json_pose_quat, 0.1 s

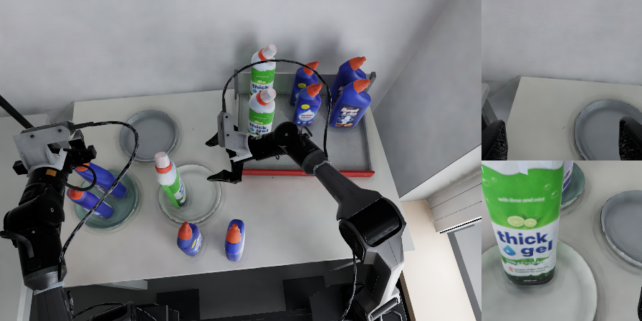R 357 58 179, 2 83 -56, 100 -1 2, 93. L 355 353 346, 87 14 -47, 16 -99 0, 65. Camera 18 12 974, 39 -3 -92, -8 -100 0
{"right": {"position": [0.357, 0.058, 0.179], "rotation": [0.324, -0.623, -0.626, -0.340], "gripper": 0.093}, "left": {"position": [0.355, 0.353, 0.346], "rotation": [0.040, -0.854, -0.070, -0.514], "gripper": 0.065}}

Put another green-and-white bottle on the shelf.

{"right": {"position": [0.338, 0.075, 0.191], "rotation": [0.383, -0.581, -0.633, -0.338], "gripper": 0.094}, "left": {"gripper": 0.066}}
